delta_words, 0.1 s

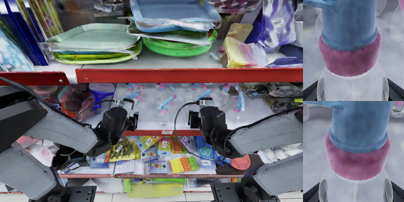R 214 479 400, 1 38 93, 100 -4 0, 61. L -98 479 395, 22 37 90, 97 4 -25, 61. Camera 546, 0 71 70, 100 0 0

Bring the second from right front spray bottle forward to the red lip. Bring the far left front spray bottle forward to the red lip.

R right 13 down 6 near 31 tipaway 1 cw 5 close 10 L left 10 near 30 tipaway 1 ccw 2 tipright 1 close 11
